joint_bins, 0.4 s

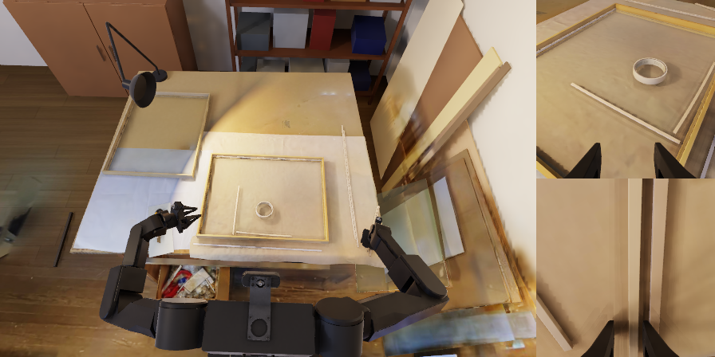R joints -37 58 62 -77 -85 -33 61, 389 -460 13, 0 0 -100, -34 -94 0, 18. L joints 16 -47 -9 81 53 -57 -27, 448 282 186, 51 -79 -35, -84 -54 0, 33. Camera -96 -19 1330, 53 1 -85, 3 -100 1

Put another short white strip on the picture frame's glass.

129 129 127 127 127 129 126 0 128 128 128 128 128 128 128 88
